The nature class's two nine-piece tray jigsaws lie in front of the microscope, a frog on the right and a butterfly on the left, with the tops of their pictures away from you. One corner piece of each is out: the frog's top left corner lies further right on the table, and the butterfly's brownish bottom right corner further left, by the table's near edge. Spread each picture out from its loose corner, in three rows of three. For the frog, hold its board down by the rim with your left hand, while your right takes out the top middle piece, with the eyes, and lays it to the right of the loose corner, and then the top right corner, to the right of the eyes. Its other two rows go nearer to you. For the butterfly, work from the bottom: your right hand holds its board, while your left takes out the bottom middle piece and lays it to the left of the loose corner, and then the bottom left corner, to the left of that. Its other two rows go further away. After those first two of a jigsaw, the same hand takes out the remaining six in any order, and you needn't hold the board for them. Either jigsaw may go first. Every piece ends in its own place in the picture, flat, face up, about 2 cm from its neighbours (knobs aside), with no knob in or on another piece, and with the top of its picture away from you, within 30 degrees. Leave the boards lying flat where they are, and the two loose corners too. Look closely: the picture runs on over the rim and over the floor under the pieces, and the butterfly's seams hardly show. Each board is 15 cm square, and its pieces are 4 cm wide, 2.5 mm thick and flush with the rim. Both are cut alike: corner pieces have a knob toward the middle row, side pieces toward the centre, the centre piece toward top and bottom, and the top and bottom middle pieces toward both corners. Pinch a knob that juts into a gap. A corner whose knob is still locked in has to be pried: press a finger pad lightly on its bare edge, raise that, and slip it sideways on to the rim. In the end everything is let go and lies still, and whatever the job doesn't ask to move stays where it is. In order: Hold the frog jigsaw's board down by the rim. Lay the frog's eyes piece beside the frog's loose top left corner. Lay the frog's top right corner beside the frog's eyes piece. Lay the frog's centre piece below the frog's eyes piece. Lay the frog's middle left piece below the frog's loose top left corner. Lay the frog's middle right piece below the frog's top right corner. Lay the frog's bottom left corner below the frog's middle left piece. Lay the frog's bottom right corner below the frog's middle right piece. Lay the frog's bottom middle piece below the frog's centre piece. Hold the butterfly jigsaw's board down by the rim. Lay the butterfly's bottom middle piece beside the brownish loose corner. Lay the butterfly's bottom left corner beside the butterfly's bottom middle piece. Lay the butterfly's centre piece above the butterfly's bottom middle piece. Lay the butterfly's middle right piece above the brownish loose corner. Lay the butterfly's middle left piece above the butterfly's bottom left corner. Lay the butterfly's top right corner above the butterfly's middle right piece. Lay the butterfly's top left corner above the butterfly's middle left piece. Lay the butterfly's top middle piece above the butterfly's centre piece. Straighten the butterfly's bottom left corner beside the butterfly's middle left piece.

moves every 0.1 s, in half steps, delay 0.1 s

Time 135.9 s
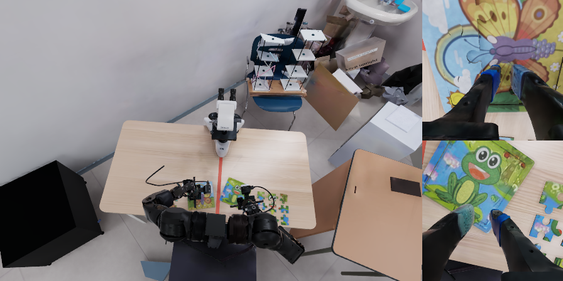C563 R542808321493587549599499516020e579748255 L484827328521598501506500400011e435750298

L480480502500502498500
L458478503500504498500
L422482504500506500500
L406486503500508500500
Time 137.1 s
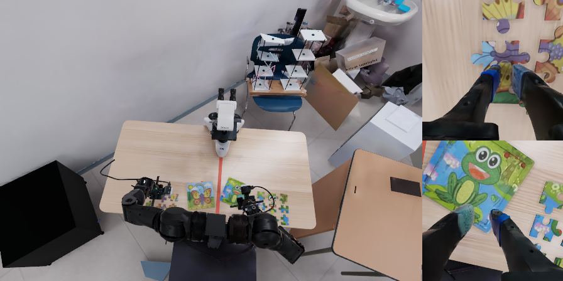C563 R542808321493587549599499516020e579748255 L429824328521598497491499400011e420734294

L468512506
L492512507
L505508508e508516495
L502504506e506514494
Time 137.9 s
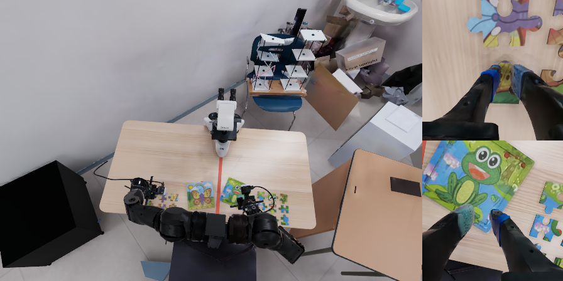C563 R542808321493587549599499516020e579748255 L422827329520598498491500400011e422737295

hold
L502502502
L502506504
L500506504500500502514
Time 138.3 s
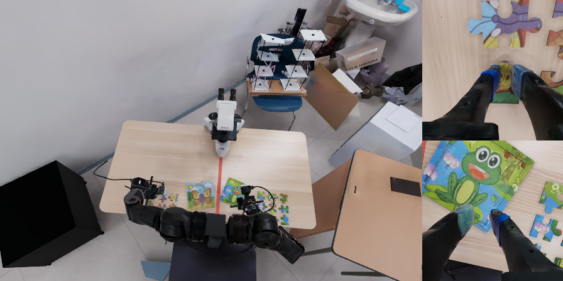C563 R542808321493587549599499516020e579748255 L423828329520598498492500400011e422737295

L498502502500500502509
L498488500
L498474500
L518474505502488498500
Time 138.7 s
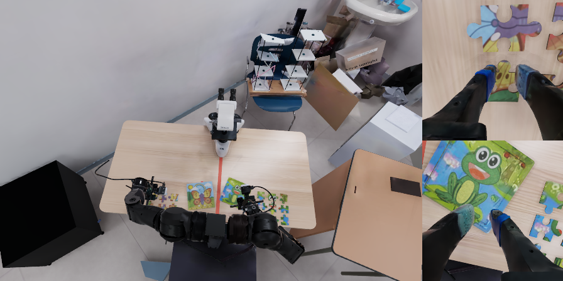C563 R542808321493587549599499516020e579748255 L424827329520598497491499400020e422737295

L533480506502476500500
L562486501500464498500
L580490498498456498500
L598494498498446500500
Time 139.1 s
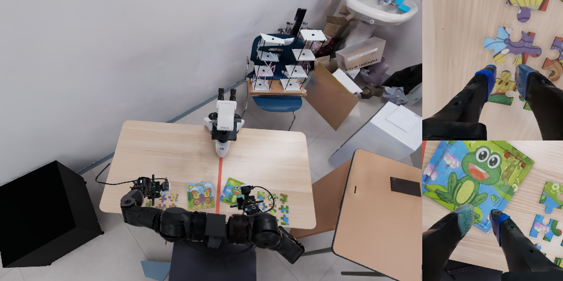C563 R542808321493587549599499516020e579748255 L433823331519598503519500402020e420734291

L609492504500434500500
L623492505500428498500
L635496504502424496500
L639498503502422496500
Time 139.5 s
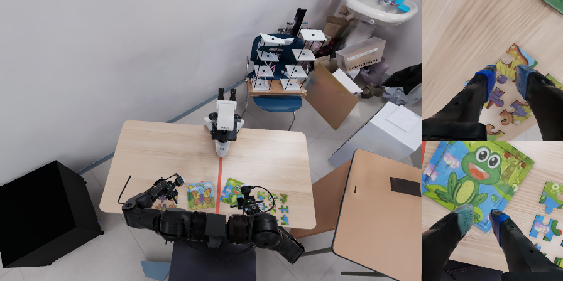C563 R542808321493587549599499516020e579748255 L455822333513598514567502426020e423740290

L635498502500420496500
L629498504500424494500
L621500505500428496500
L601504504500436498500e600568492
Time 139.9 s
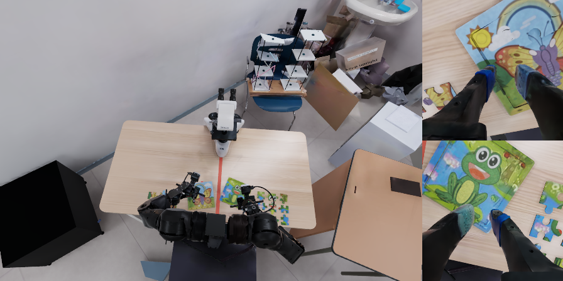C563 R542808321493587549599499516020e579748255 L478822334506598519595501468020e435753291

L587508503500444498500e629572450
L564514497496454498500
L553522484492462495500
L519522492496480500500
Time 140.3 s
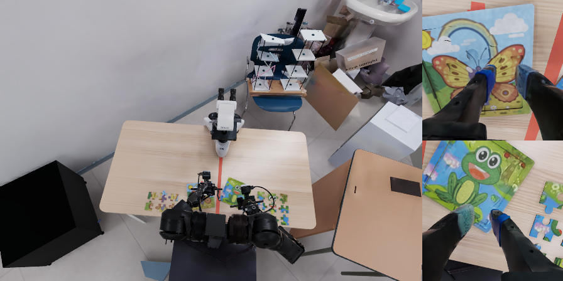C563 R542808321493587549599499516020e579748255 L497823336500598522600499505020e458765285

L502522494496492500500
L496516496e525504480
L498510496e526504478
L505508492
